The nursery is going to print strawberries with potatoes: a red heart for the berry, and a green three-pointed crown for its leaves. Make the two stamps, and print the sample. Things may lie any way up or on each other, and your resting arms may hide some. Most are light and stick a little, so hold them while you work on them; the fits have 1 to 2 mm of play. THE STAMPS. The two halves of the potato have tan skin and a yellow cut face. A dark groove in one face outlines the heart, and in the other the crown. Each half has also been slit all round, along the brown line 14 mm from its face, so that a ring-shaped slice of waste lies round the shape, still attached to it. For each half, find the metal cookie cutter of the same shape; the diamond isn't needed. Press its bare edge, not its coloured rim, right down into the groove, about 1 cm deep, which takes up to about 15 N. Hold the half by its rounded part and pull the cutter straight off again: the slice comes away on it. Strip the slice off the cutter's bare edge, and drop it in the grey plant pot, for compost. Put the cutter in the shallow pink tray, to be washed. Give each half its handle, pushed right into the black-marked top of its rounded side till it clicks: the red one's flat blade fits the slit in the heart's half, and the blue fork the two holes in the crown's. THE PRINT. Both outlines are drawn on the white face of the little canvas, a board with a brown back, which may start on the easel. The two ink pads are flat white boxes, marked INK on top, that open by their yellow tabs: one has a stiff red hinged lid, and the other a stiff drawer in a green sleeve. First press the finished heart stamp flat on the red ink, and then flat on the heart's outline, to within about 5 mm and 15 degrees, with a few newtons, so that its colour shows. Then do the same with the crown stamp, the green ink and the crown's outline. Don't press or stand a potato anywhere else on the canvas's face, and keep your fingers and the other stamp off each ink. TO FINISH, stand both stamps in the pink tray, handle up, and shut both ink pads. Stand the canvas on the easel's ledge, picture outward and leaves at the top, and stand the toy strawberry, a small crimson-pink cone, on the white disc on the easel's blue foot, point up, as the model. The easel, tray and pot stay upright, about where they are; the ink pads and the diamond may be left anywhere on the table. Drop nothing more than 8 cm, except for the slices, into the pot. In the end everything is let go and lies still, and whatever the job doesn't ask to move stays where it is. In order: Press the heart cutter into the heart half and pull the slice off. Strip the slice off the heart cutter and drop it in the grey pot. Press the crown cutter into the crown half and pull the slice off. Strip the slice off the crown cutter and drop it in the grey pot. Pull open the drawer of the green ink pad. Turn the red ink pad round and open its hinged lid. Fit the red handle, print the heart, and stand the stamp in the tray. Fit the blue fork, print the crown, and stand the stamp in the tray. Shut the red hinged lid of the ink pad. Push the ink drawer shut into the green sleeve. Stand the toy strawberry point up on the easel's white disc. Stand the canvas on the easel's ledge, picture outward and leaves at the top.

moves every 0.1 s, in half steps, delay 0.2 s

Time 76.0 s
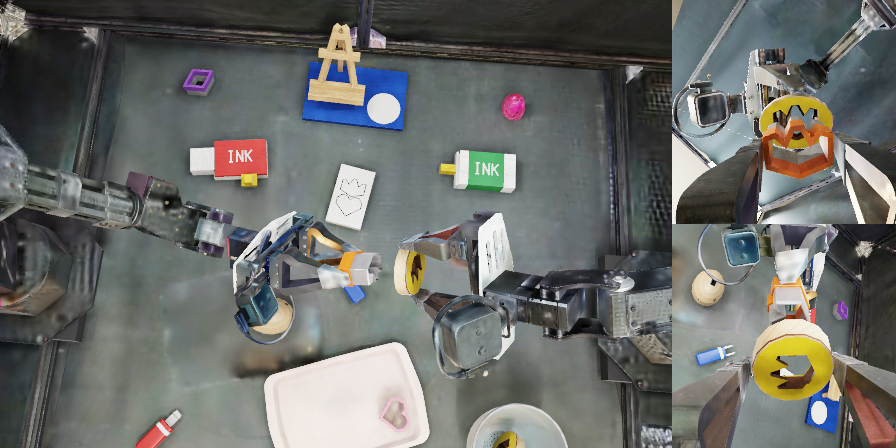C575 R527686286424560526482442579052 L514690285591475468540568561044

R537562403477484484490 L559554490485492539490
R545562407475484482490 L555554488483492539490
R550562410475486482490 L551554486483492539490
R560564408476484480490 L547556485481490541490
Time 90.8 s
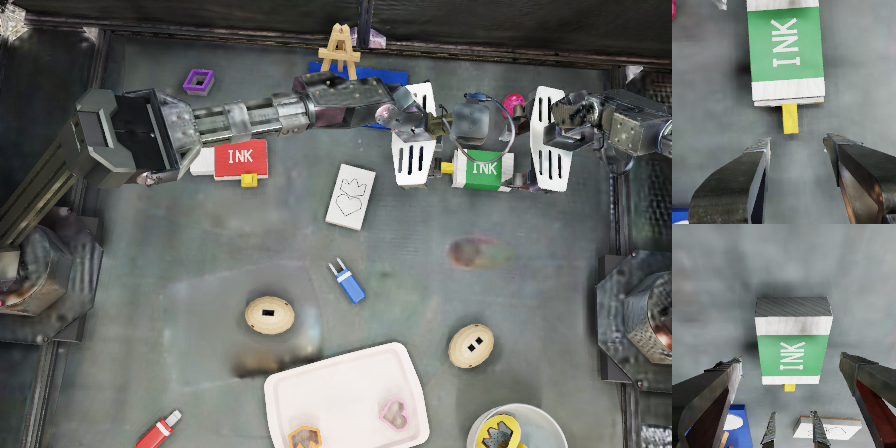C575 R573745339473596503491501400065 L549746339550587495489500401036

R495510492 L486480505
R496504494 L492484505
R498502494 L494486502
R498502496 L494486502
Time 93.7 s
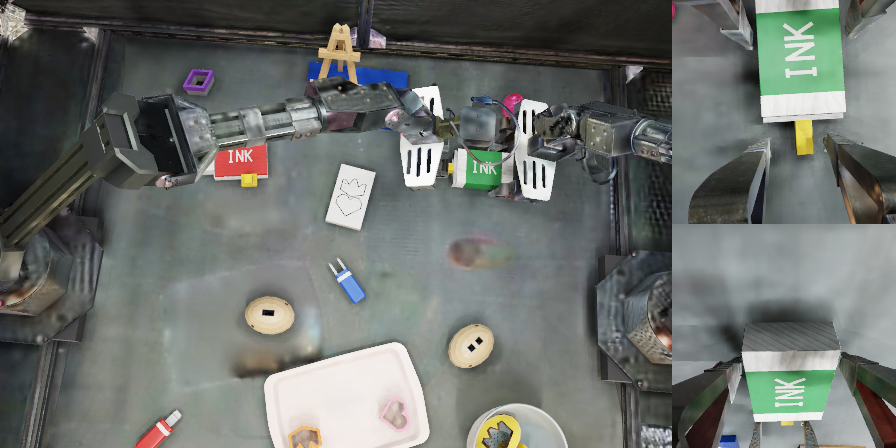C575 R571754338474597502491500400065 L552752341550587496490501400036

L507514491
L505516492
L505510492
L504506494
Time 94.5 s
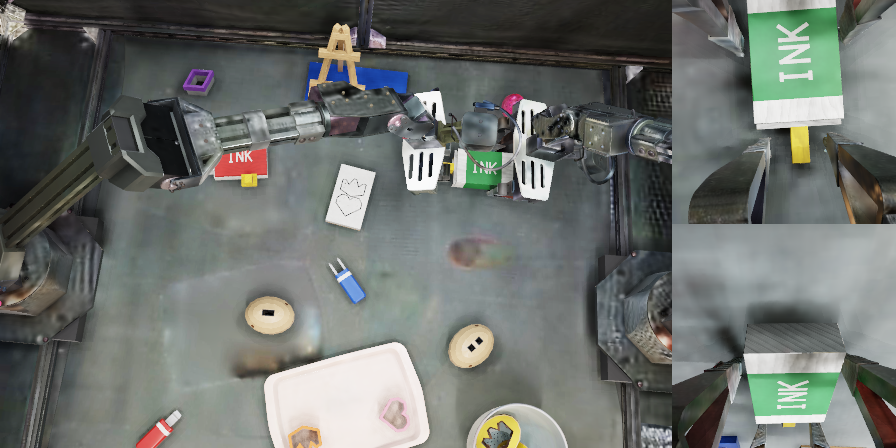C575 R570755338474596502491500400065 L553754340549587496490501401036

hold
R500498500500500500460 L498500500500500500465
R498498500500500500460 L498502500500500500465
R500498502500500500460 L498500500500500500479
R498498500500500500460 L498500502500500500490
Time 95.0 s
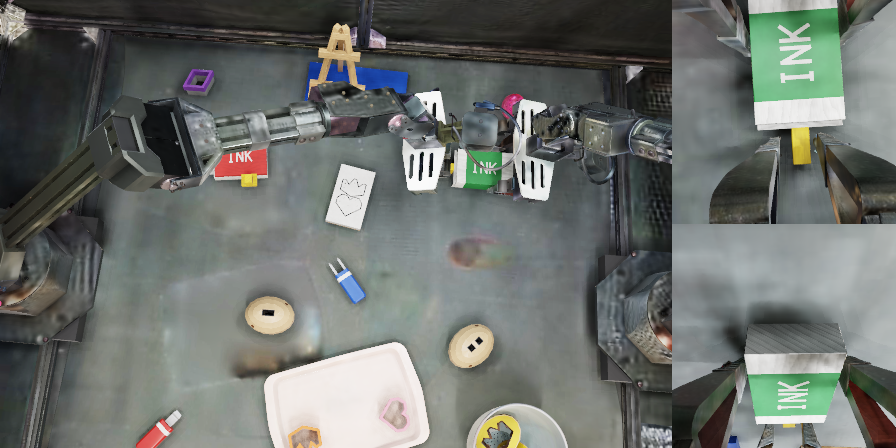C575 R570755338474596502491500400056 L553754340549587496490501401022

R500500498500500500460 L498500502500500500490
L498500502500500500490
R502504494498500498490
R505510490496498496490
R503508492 L472500506
R503508492 L446500506
R505508490 L432502505
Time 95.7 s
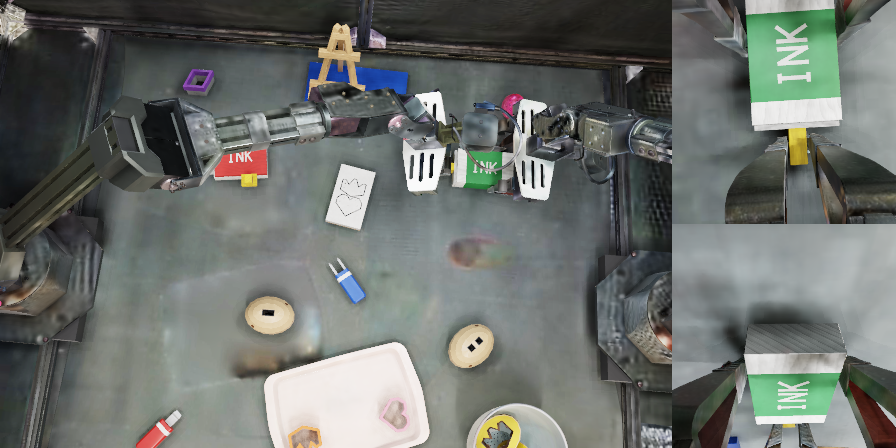C575 R570755338474596502491500400056 L553754339550587496490501401012

R503508492 L436502507
R505508492 L446500506
R505508492 L464500505
R502506494498500498490 L468502502
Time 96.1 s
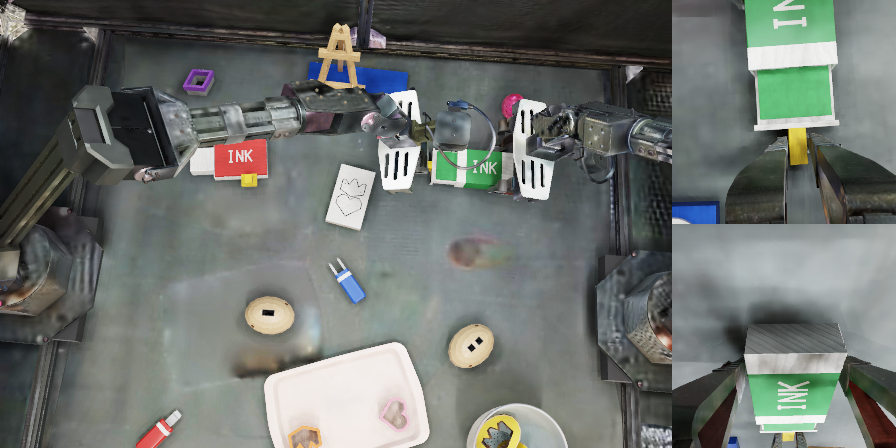C575 R570755338474597502492500400056 L545754340550586496490501401012

R502504494 L470500502
R502504496500500500490 L470500502
R502502498 L472502502
R502500500 L474502504
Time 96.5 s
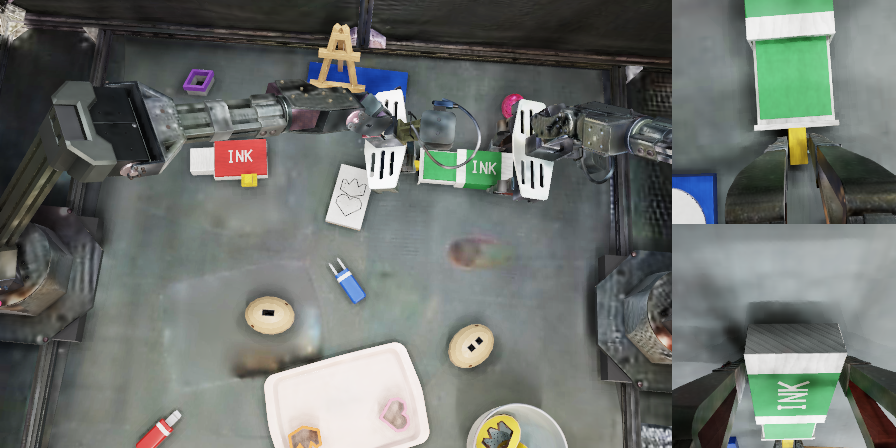C575 R570755338474597502492500400056 L539754340550586496490501401012

R504500502 L474500506
R504498504 L474502506
R502498504 L478500506
R502498504 L482502507
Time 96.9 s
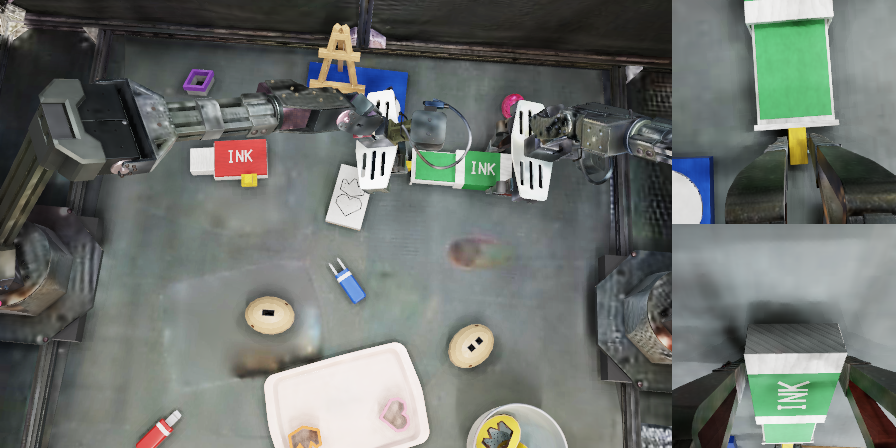C575 R570755338474597502492500400056 L536754340550586496490501401012

R502498506 L486500507
R504500504 L489500509
R502498506 L490500507
R502498504 L490500507
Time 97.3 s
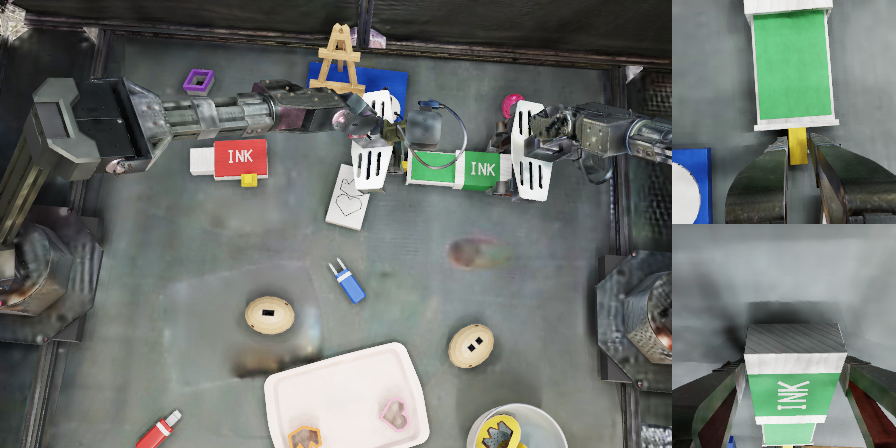C575 R570755338474597501492499400056 L535754340550586496490501401012

R502498504 L491500509
R502500502 L492500507
R502498504 L494500506
L494500506
L496500506
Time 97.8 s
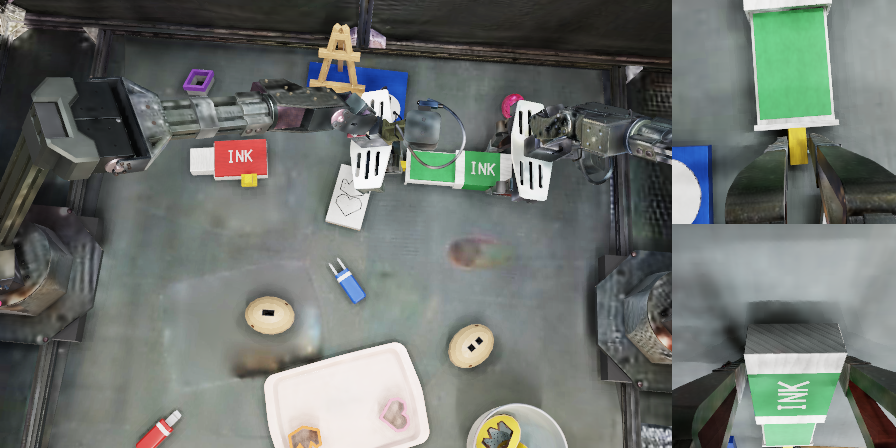C575 R570755338474597502492500400056 L534754340550586496489501401012

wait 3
R498496504 L502500498
R496496506502498500490 L503500490502502500490
R496496506502498502514 L503502490500502502516
R496496502500498502510 L503502488500502502516
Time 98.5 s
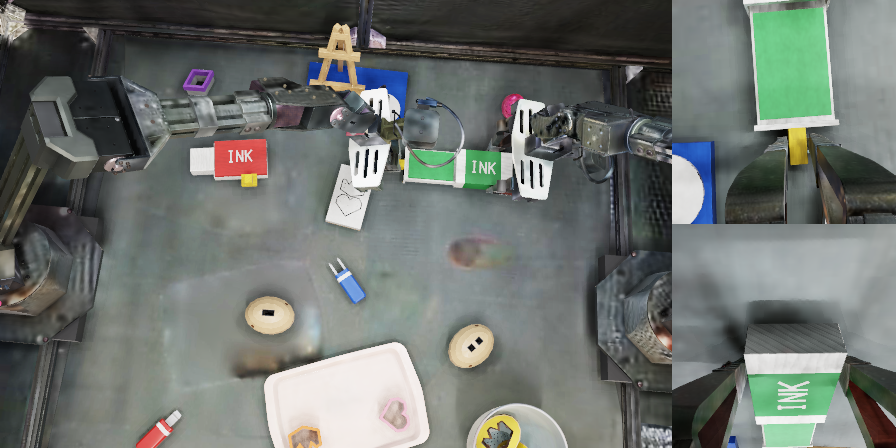C575 R570755338474597502492500400056 L534754341550587496489501401012

R498498502500500500508 L503502488500502500512
R494498502 L509500487
R494498500 L509498485
R494498500 L509498485
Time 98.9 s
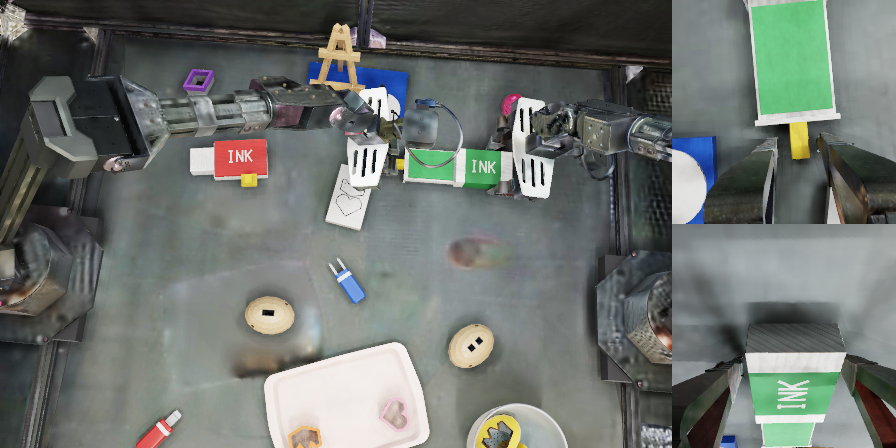C575 R570755339475597502494500400064 L533755341548588496489502401026

R494498498 L509498487
R496474500 L476464498498500500500
R496450502502502502500 L446428506500498502500
R504434496500500502500 L423430514501496508500
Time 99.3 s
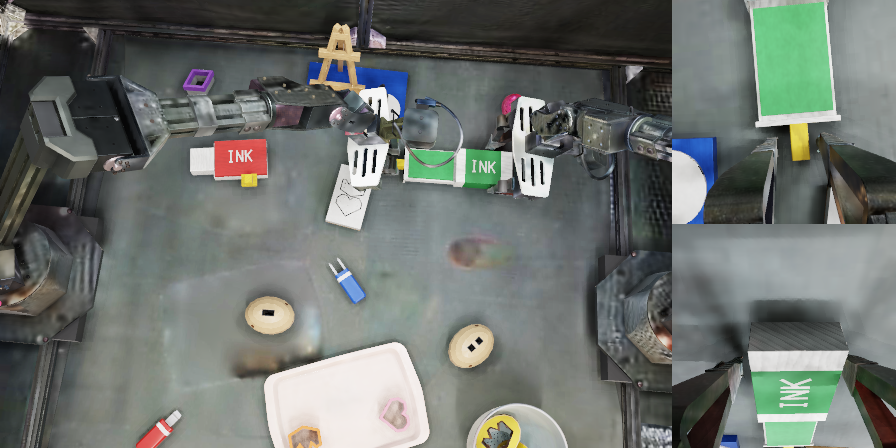C575 R570754339475597502493500400064 L533754341549587496489501401026

R511432491 L411458520501496514500
R513442491 L395484522501494520533
R512454499 L385492518500494524533
R508474501 L369492513500494526520
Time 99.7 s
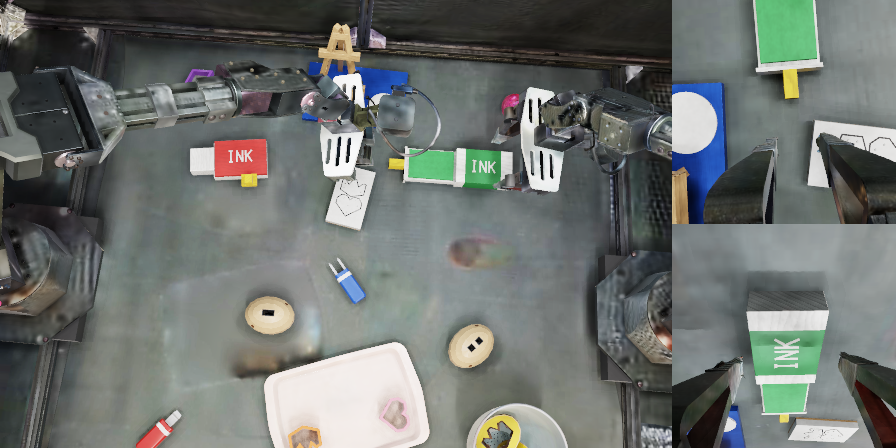C575 R571744338474596501493499400064 L520745342544590497490501401032

R504488502 L355496512500492530500
R502494504 L356498510500490530500
R500496504 L362502506500492530500
R500498504 L368504501500492528500
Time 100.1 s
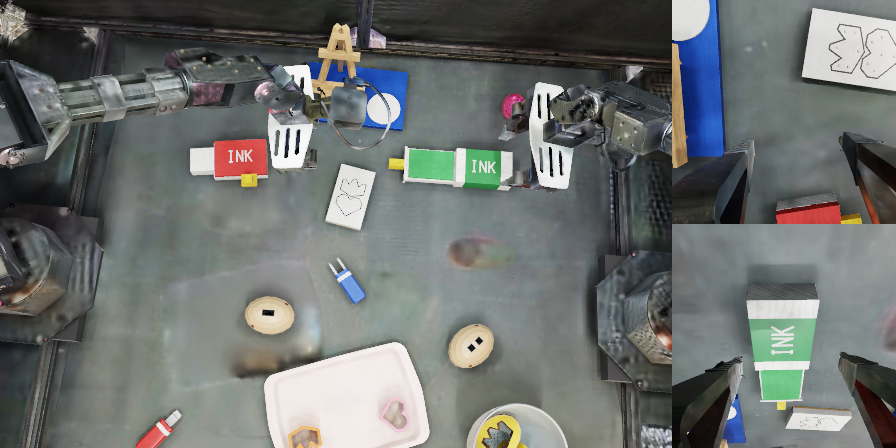C575 R572740337474597501493499400064 L498742344529596498494500400057

R500496504 L373504497502492526500
L379506495500492526500
L385506494500492526500
L393508492500492524500
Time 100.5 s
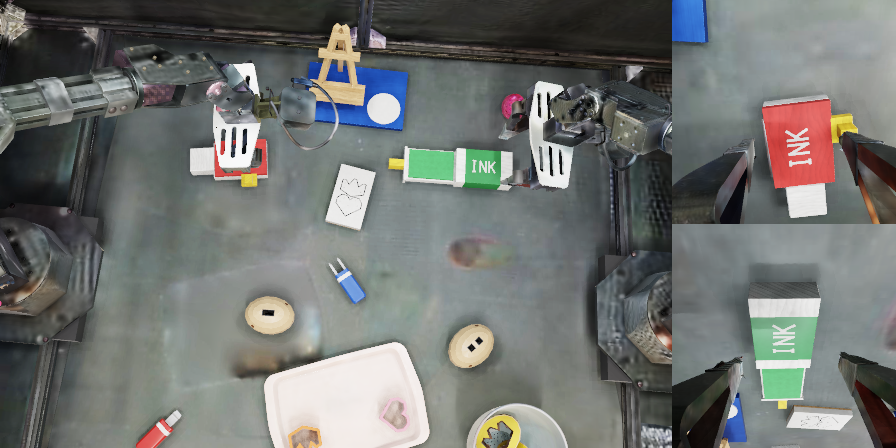C575 R572740338474597502493500400064 L475741344515599500498501400057

L399508489500492522500
L433510493499494516500
L466510498499496510500
L486510499498498506500
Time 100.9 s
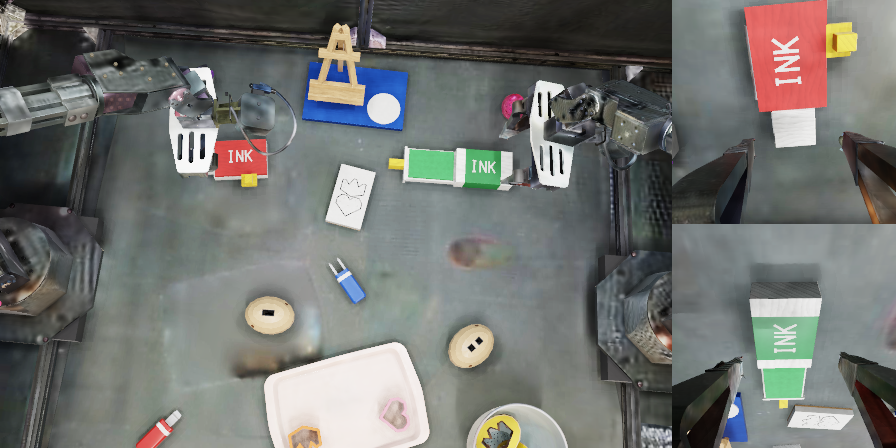C575 R572740338474596502493500400064 L460741342504600501502501400057

L490510499
L490510499
L490510499
L494510500
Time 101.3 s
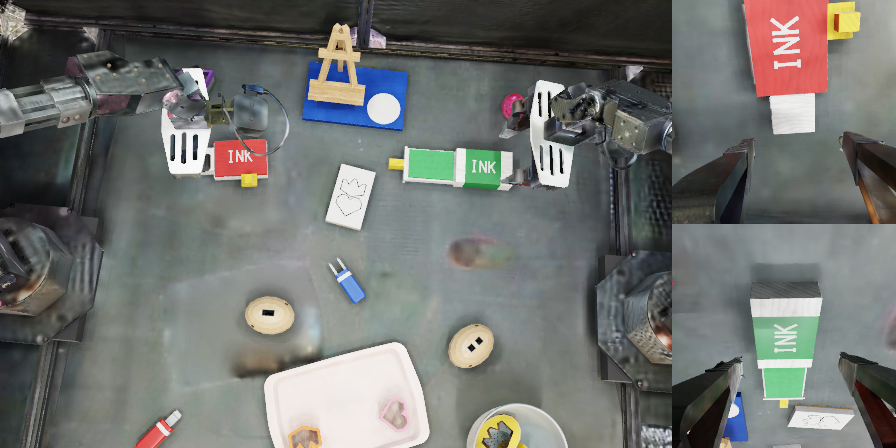C575 R572740338474596502493500400064 L457741342502600502503502400057

L494510500
L496506498
L498502500
hold
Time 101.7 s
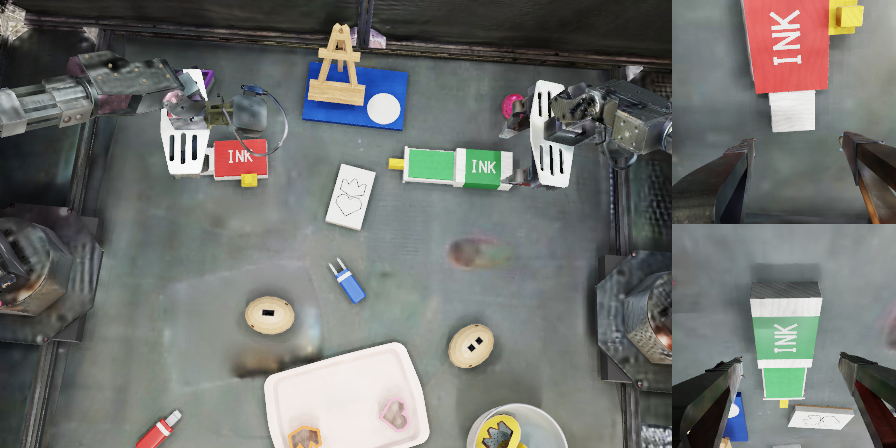C575 R572740338474596502493500400064 L456741342500600501503501400057

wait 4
L498534500
L494570502498500500500
L496576500
L496564500
L502538498
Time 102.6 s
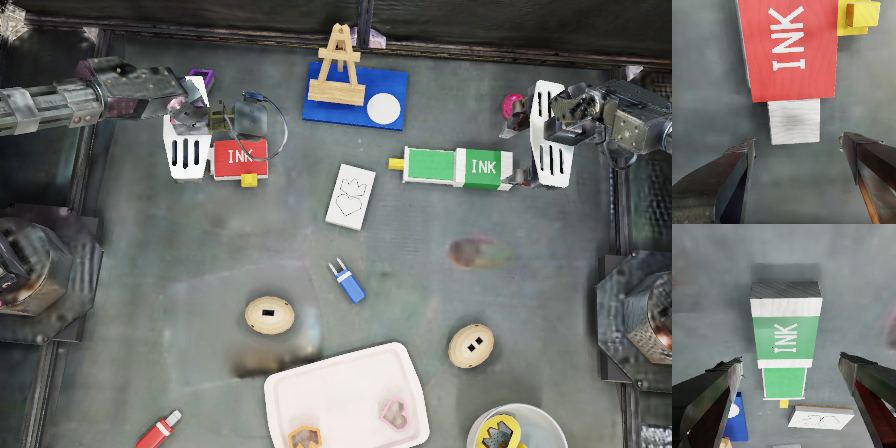C575 R572740338474596502493500400064 L455747342500600500504500400057

L506520500502502498500
L504510500
L502504498
L500502496
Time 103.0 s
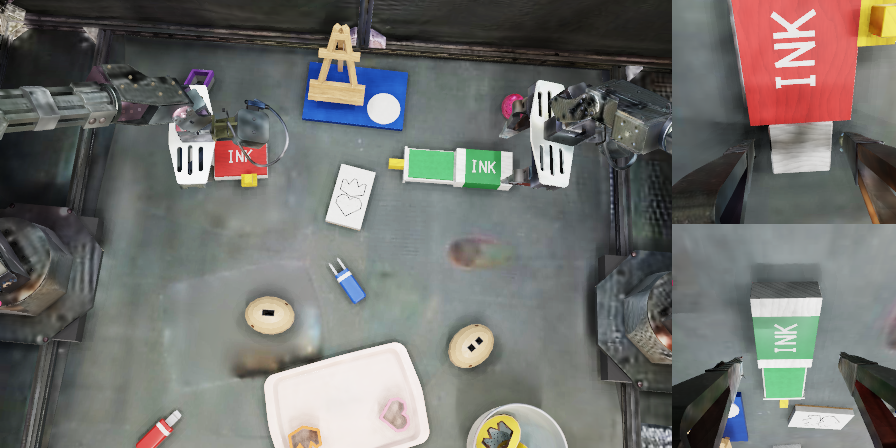C575 R572740338474596502493500400064 L455755343500600500504500400057

L500502494
L500502494
L500502496
hold
hold
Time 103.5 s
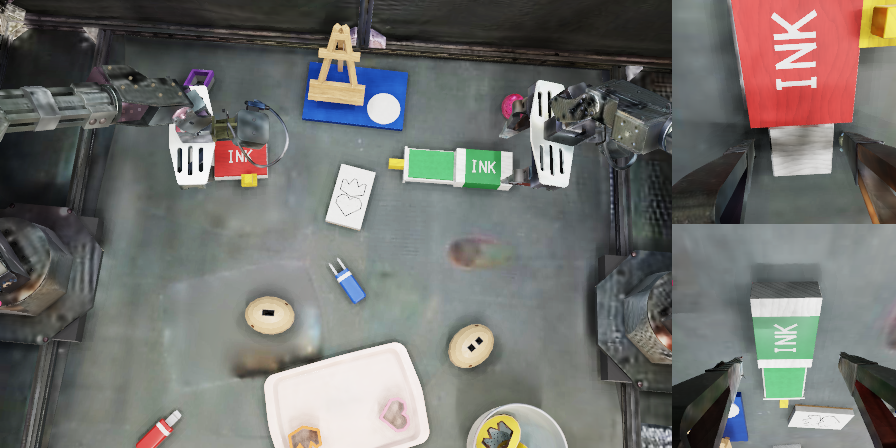C575 R572740338474596502493500400064 L455755343500600500504500400057

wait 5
L500498500500502500460
L500498500500500500460
L500498500500500500460
L500498500500500500464
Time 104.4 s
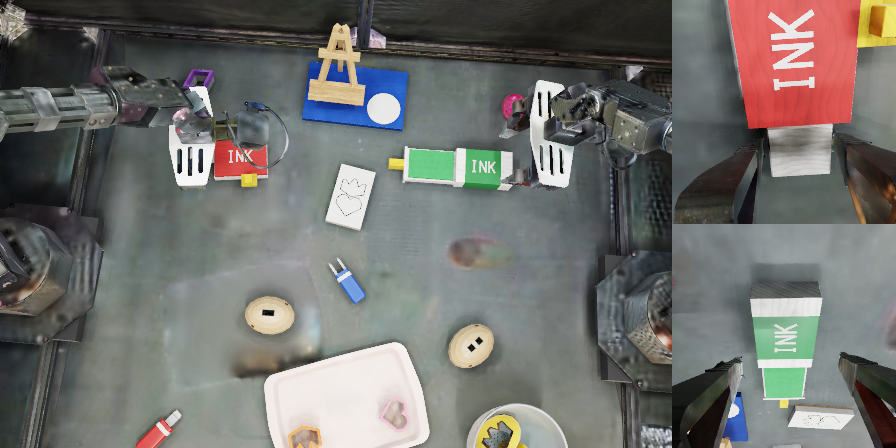C575 R572739338474596502493500400064 L455756342500600500504500400041

L500500500500500500464
L500500498500500500464
L502456500500504500490
L504414498500510500490
L518422501502530498490
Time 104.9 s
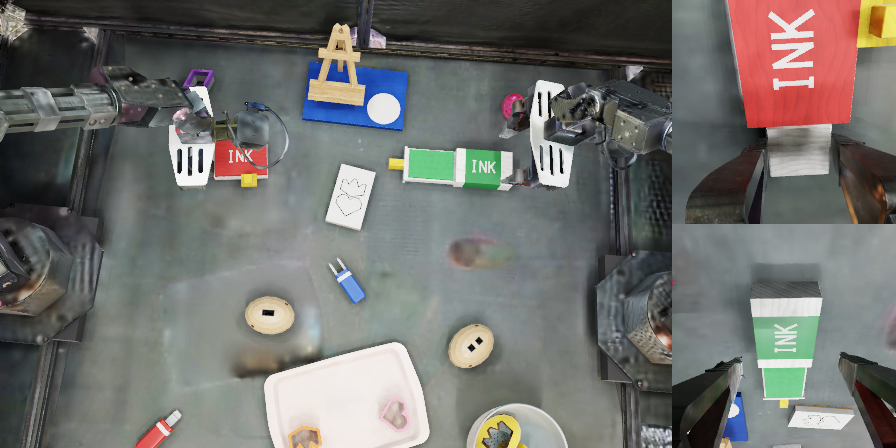C575 R572739338474596502493500400064 L455755342500600500503500400038

L530452500502550496490
L536480497502564498490
L540488497502570498490
L542494495502574498490
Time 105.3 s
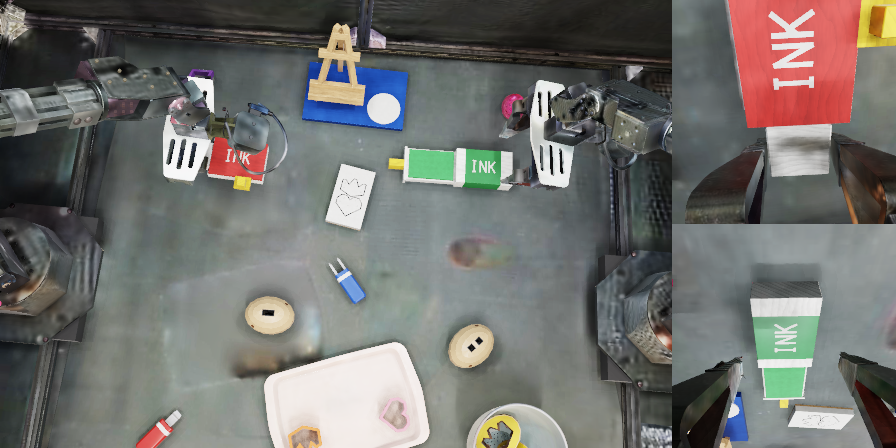C575 R572739338474596502493500400064 L456745341499600500481500402038

L540496495502574498490
L542498493502574500490
L541498491502572500490
L541500489500574500490
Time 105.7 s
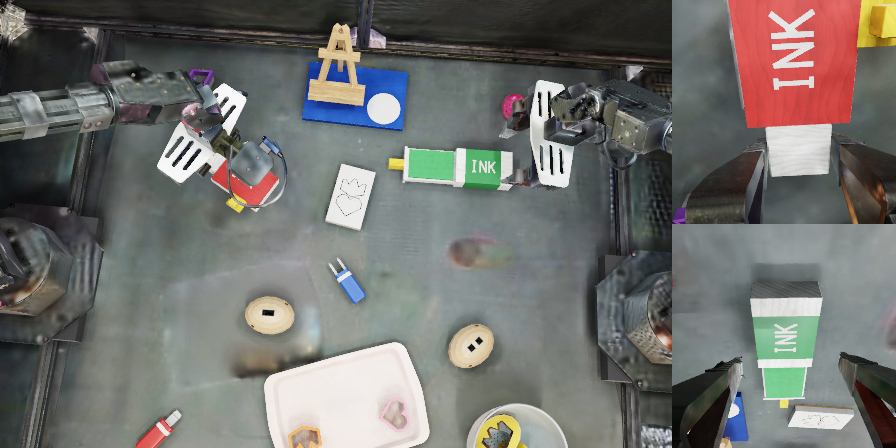C575 R572739338474596502493500400064 L462744340500600500437500422038

L541498489500574500490
L539500487500574500490
L541498485502574498490
L541498483502574498490
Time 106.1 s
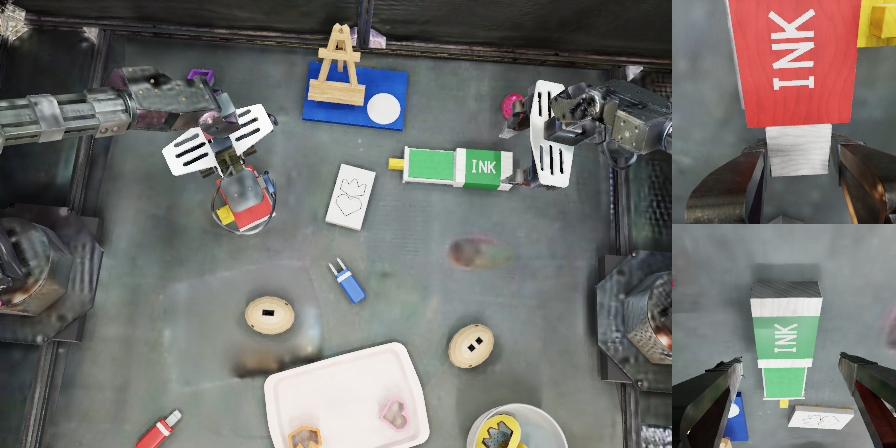C575 R572739338474596502493500400064 L469744337500600500408500461038

L541498483500574500490
L541498481500574500490
L541500481500574500490
L541498479502574498490
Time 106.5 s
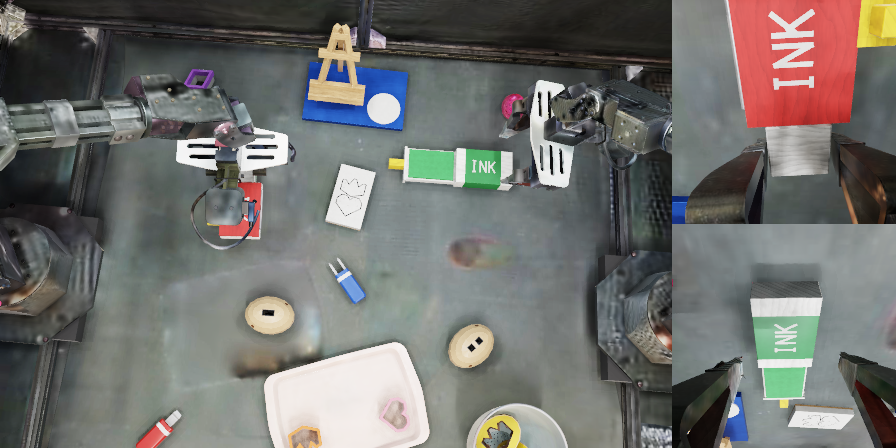C575 R572739338474596502493500400064 L475744334500600501400500509038

L538500477500574500490
L536498477500568500490
L533500480500562500490
L525520484500546500490
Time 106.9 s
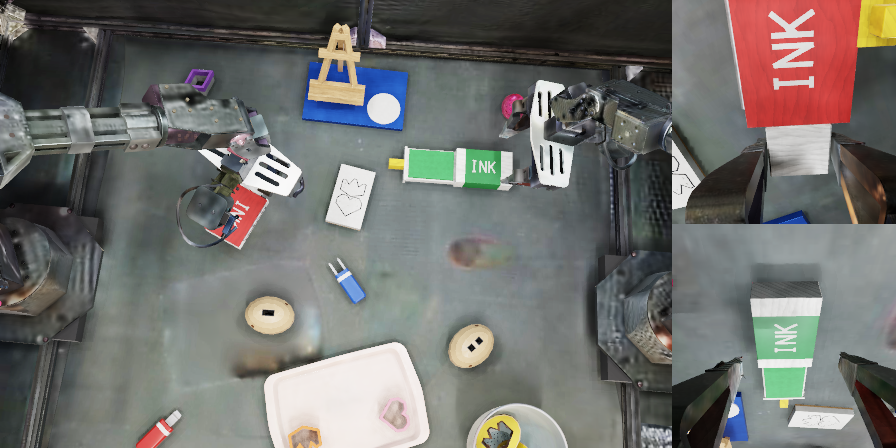C575 R572739338474596502493500400064 L480745330500600501413500549038

L519542491500530500490
L516544497500516498490
L508542499500508500490
L502538498
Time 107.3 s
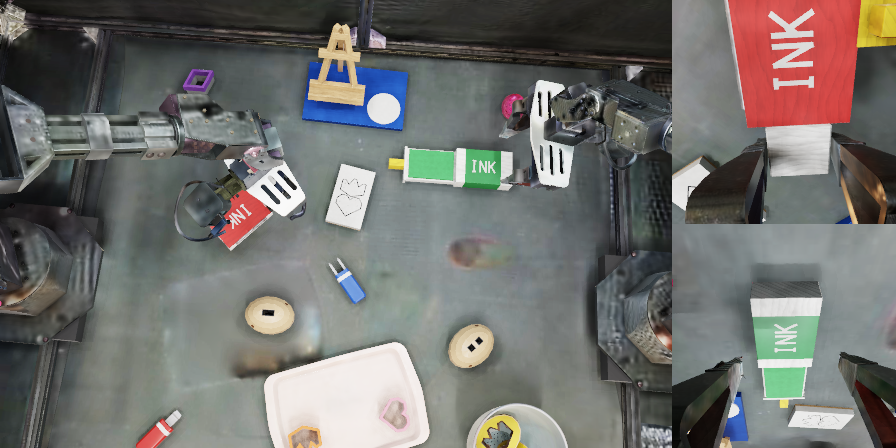C575 R572739338474596502493500400064 L484748327500600500433500574038

L498536498
L498524500
L498514500
L500506498
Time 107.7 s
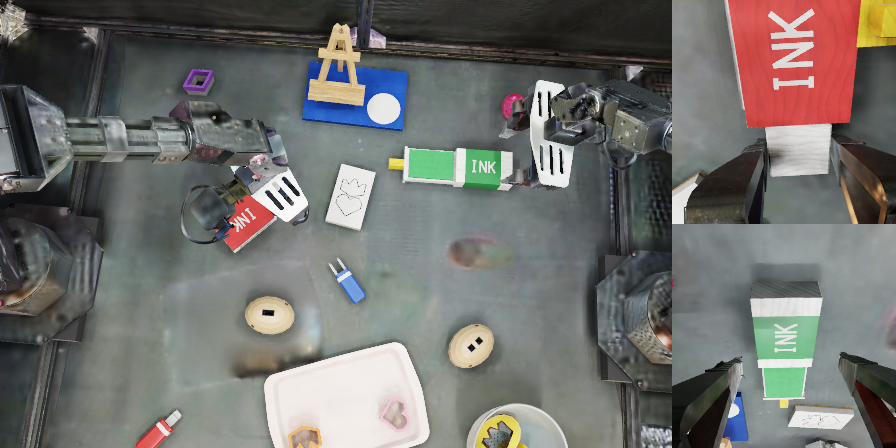C575 R572739338474596502493500400064 L485754327501600500435500576038

L498504498
L498504498
L496504500
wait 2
L496504498
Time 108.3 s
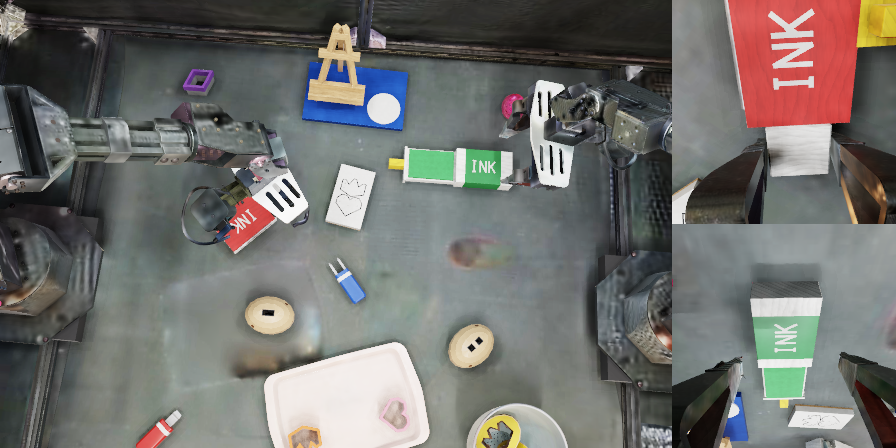C575 R572739338474596502493500400064 L485755327501600500436500577038

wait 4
L500500500500500500516
L500500500500500500516
L500500500500500500513
hold
hold
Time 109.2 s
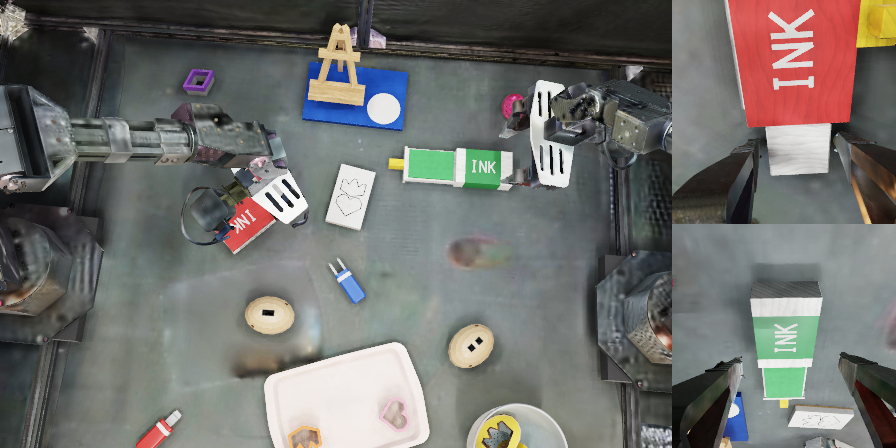C575 R572739338474596502493500400064 L485755327501600500436500577051

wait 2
R463492515498490500494 L496460502498498500500
R426484531498482502494 L490418503496494502500
R434488525498482502500 L481416509492482501500
R461496509500488500500 L471438516486470501500
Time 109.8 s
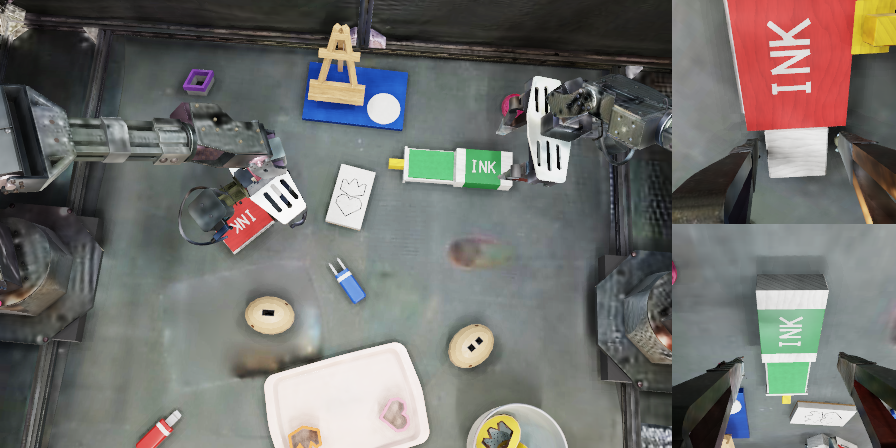C575 R569738340473596501494500400061 L483753326498600499436500576051

R486500501 L459462521480460503493
R494502500 L453470519476454506493
R484500503500494502500 L453474513474454506495
R474498506500494502500 L454474507474456506500
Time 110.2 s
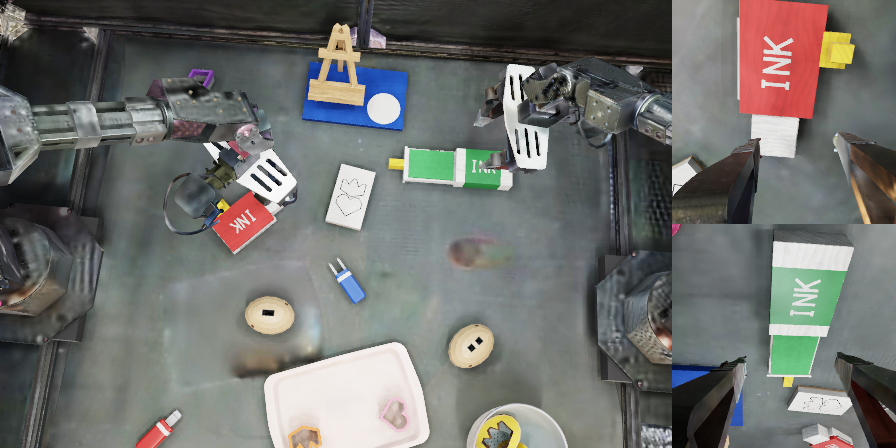C575 R562737342473596499500499400059 L478744327496599489424504564048

R431492517500482502500 L458474503474458506500
R391488524498472504500 L460474501474458504500
R361488520498464506500 L464476499470456504500
R349490515498462506500 L464478497468456504500
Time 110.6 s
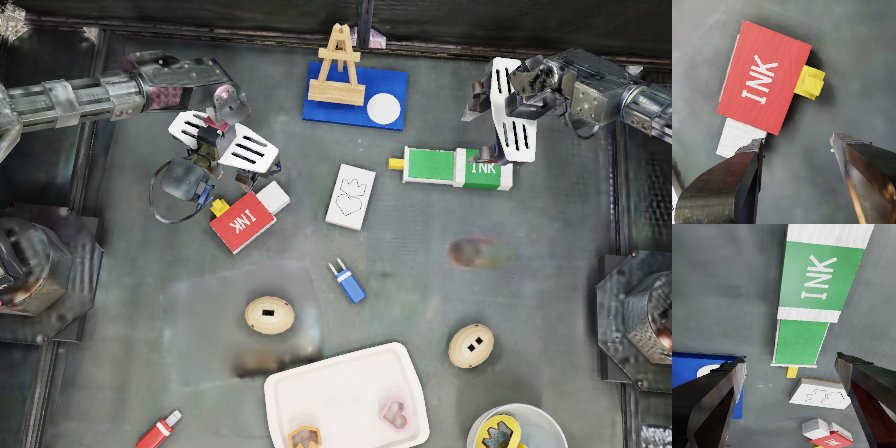C575 R555737345472596498506499400059 L470741328496596473410508542045

R346494501498460506500 L468484496468456502500
R349500491498460506500 L472488496468456500500
R358504480499462508500 L480494497470458500500
R368504473501464508500 L484496499472460500500
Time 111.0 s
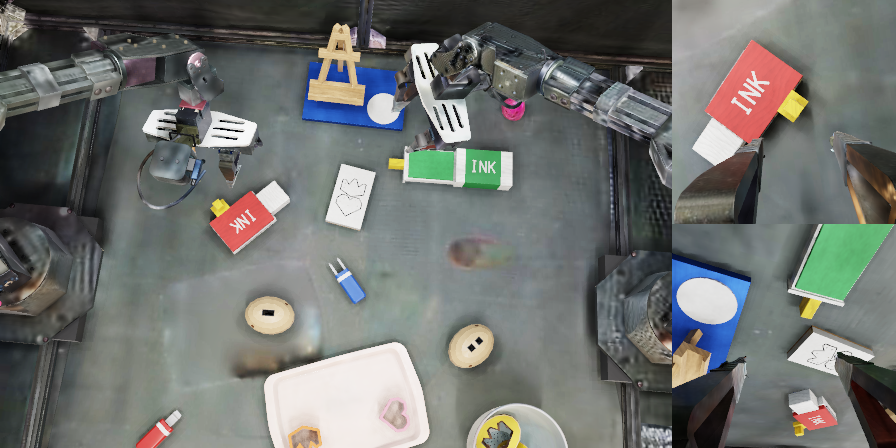C575 R533736348471595491525498403059 L464738327501590457402510519045

R379508465501464508500 L488502499474462498500
R385508456501464508500 L488508501474462498500
R394510449501466508500 L490512503476464498500
R404508447500468506500 L492514505478466500500
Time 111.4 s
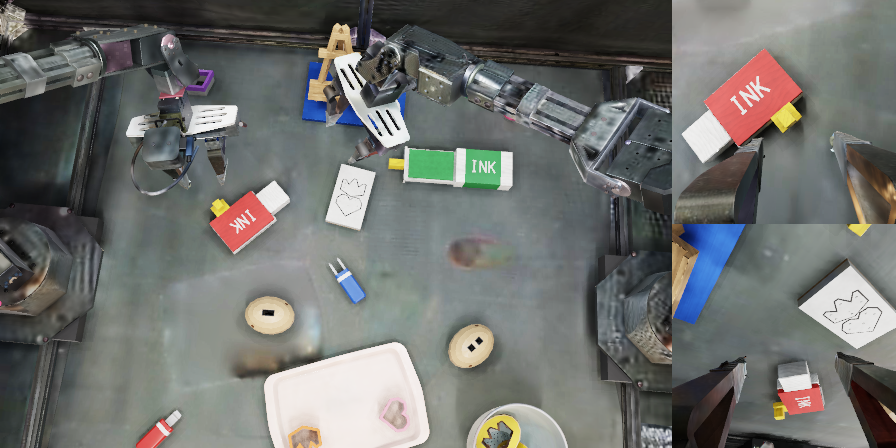C575 R508739343471594482547498412059 L460738327514581444401512492045

R418508448500472506500 L494514506478468500500
R432504453500476506500 L496514504480470497500
R458496469500484506500 L497514508480466497500
R479490483500492506500 L495514510478462498500
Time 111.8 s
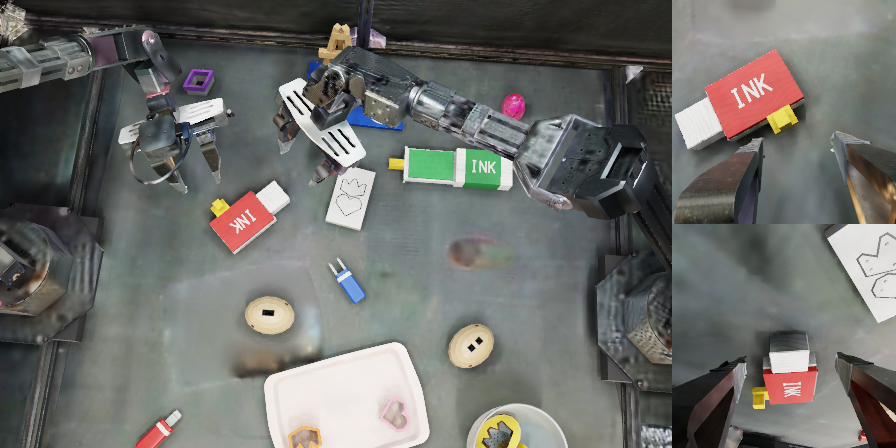C575 R493743335473593476562498421059 L459741327526574437404510472045

R490486495 L495514512478462498500
R492484501 L495512512478462498500
R494488500 L495512514478462498500
R494486500 L495512514480462495500
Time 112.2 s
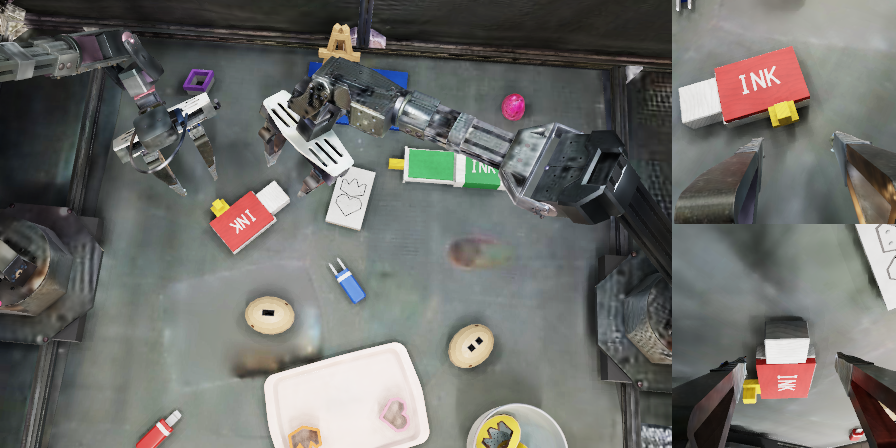C575 R489744332473593475565498424059 L458743328538566436411507454045

R496486498 L499508512486474497500
R496490498 L498504506494486498500
R496488498 L500500502496494500500
R498490500
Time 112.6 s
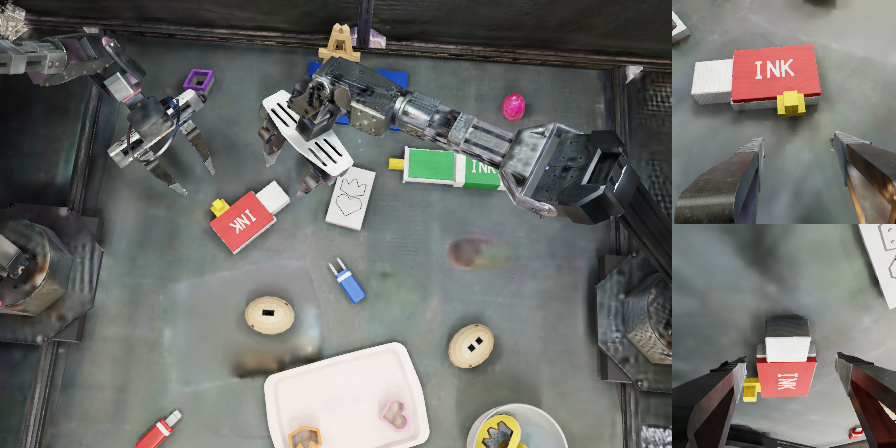C575 R489744332472593475566499425059 L457745330552559438422502437045

R498490500
R498490500
R498490500
R498492502
R498494500
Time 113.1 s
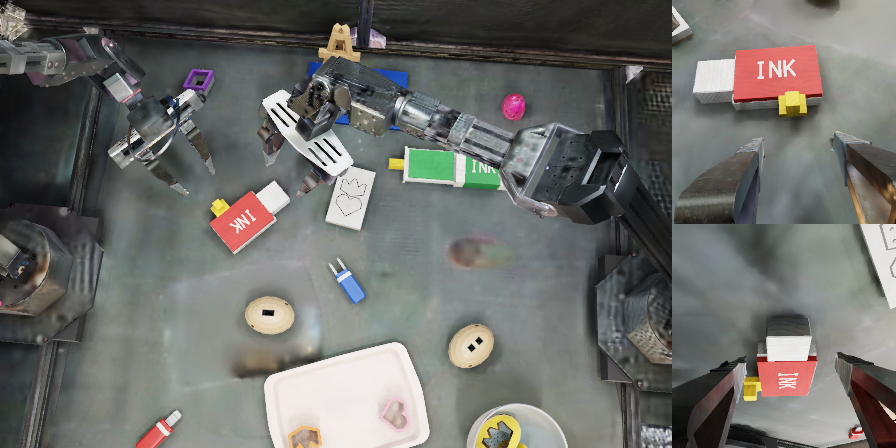C575 R489744332472593475566499425059 L458745330553558438423502436045

hold
hold
hold
R493532488500500498500 L516522477
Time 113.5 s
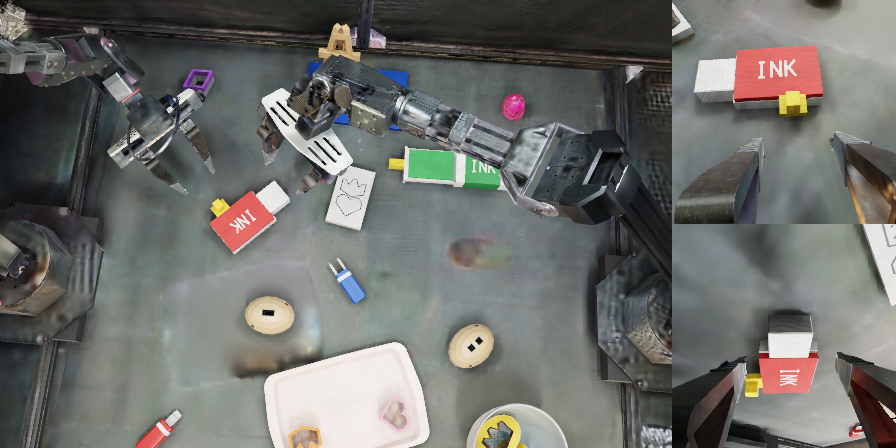C575 R489743332471592475566500425059 L457745330553558438424501435045

R482562475500502498500 L535540455500502500500
R478574473 L540542449
R482582473498500496500 L535536453
R495566484496500494500 L522522474
R502552494498502494500 L517512487
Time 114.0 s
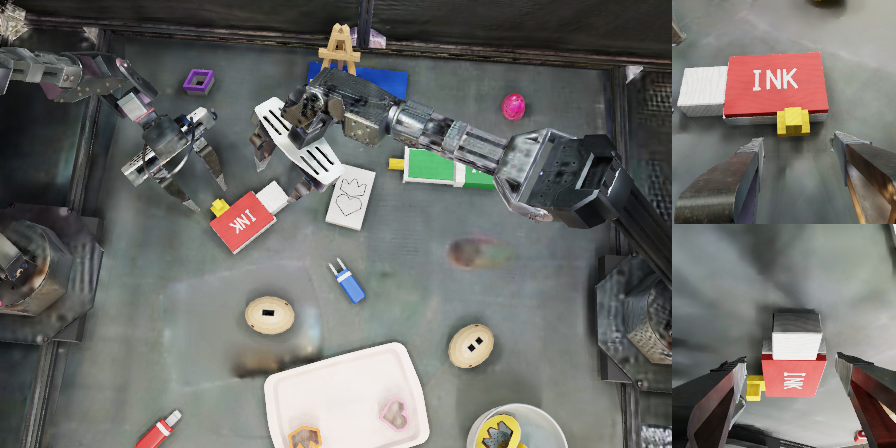C575 R485747329469592476566503425059 L462750324553557438424500435045

R506540498498502494500 L510504495
R506534498 L506502496
R506532498 L504500498
R508534497498502494500 L504500498
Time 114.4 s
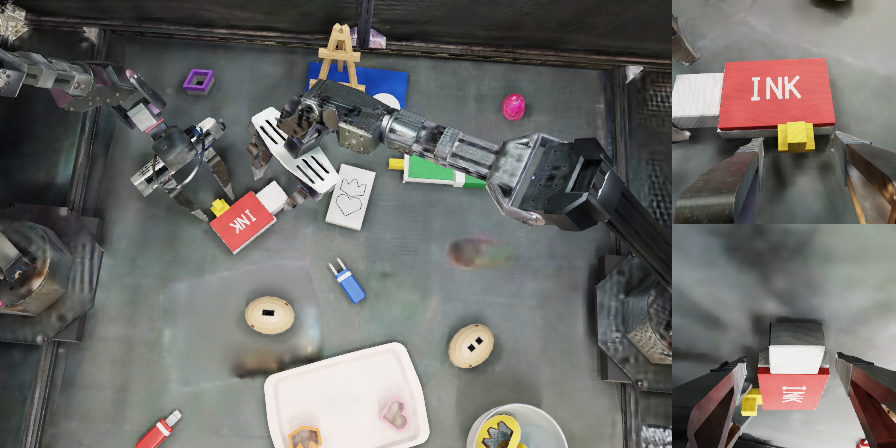C575 R484751328469592476566503425059 L464752322553557438424499435045

R508532499498502494500 L504500498
R508532497498502494500 L504502498
R506526498 L504500498
R504514498
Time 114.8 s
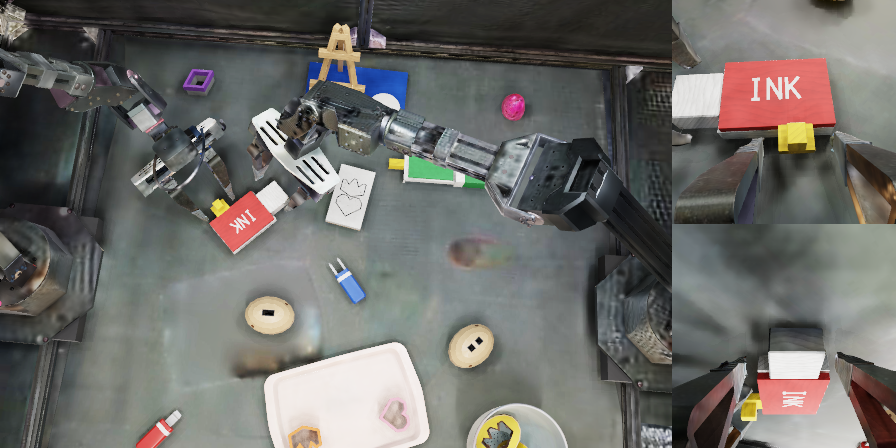C575 R484752328470592476566502424059 L464752322553558438424500435045

R504510500
R502504500
hold
hold
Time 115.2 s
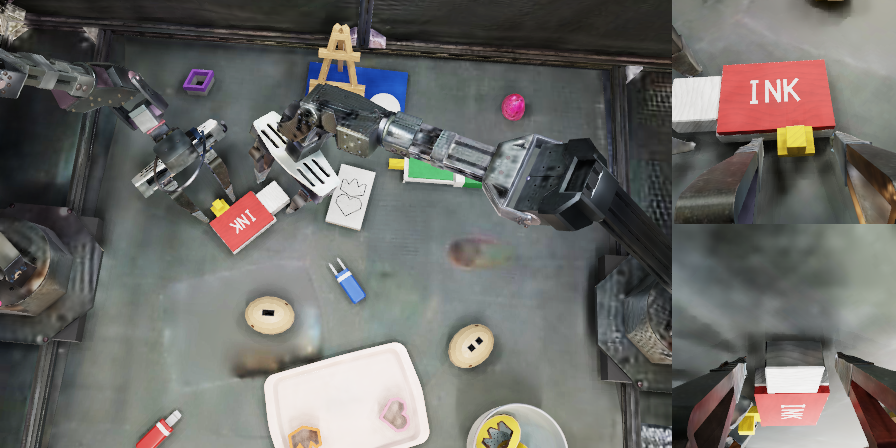C575 R485754328471593476565500424059 L464752321552558437423500436045

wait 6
R500500500498500500460 L500500500500500498473
R500500500500500500460 L500500500500500498473
R500500500500498500460 L498500500500500500485
R500500500500500502463 L500502500500498500495
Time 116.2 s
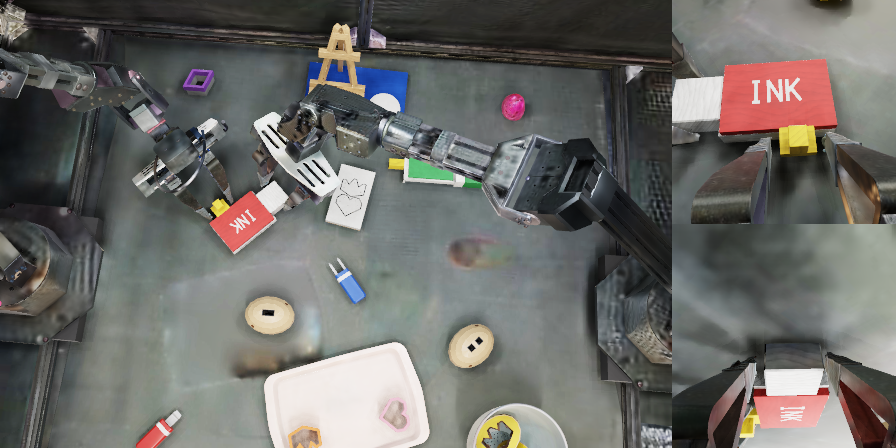C575 R485755328472593476565500424041 L465752322553558438423501436029

R500500500500500502463 L500500500500498500495
R500498500500500502463 L498502498500500500495
R506514498500498496490 L498500500500500500505
R512528495498498494490
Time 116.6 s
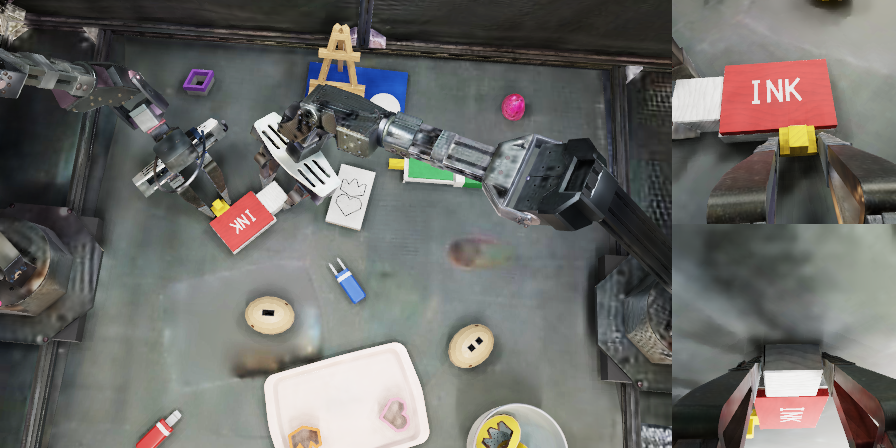C575 R485755328472593475565500424038 L465752322553558438423501436024

R512528495498498494490 L500486498511498509500
R510526497 L504472496523498518500
R510524497 L505462492532500526500
R510524497 L507458489534500526500
R512526497500500494490 L511458483534502524500
